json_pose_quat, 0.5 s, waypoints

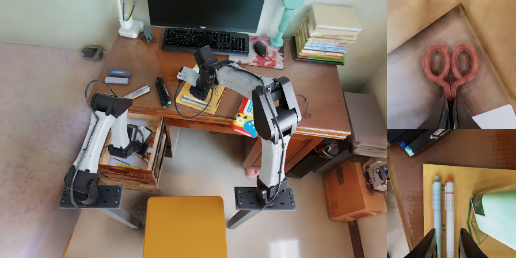R 408 -53 96, 36 35 -87, 91 -36 22, 21. L 330 194 -244, 51 -30 -80, -52 -85 -1, 7. Camera -190 -44 824, 50 -1 -87, 1 -100 1
{"right": {"position": [0.408, -0.053, 0.096], "rotation": [0.041, -0.784, -0.564, -0.256], "gripper": 0.021}, "left": {"position": [0.330, 0.194, -0.244], "rotation": [0.081, 0.914, -0.258, 0.303], "gripper": 0.007}}

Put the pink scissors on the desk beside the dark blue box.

{"left": {"position": [0.330, 0.198, -0.210], "rotation": [0.085, 0.918, -0.258, 0.288], "gripper": 0.003}}
